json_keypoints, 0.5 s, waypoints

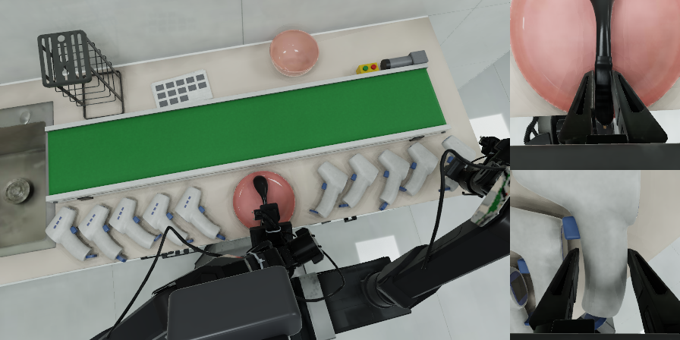R 220 -603 60, 30 -29 -91, -71 -71 -1, 40. L 215 -84 33, 64 -5 -76, -7 -100 0, 15. Camera 148 -30 855, 24 -6 -97, -22 -97 0
{"right": {"points": [184.2, -568.7, 169.0, 241.4, -582.3, 60.2, 198.9, -624.7, 59.7]}, "left": {"points": [137.4, -78.4, 124.4, 213.4, -101.2, 32.6, 215.7, -66.5, 32.5]}}

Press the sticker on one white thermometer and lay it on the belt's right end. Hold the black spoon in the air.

{"right": {"points": [240.5, -436.1, 210.8, 269.4, -480.6, 102.7, 250.6, -487.5, 102.4]}, "left": {"points": [118.3, -100.9, 176.1, 190.8, -138.1, 87.4, 197.3, -119.2, 87.1]}}
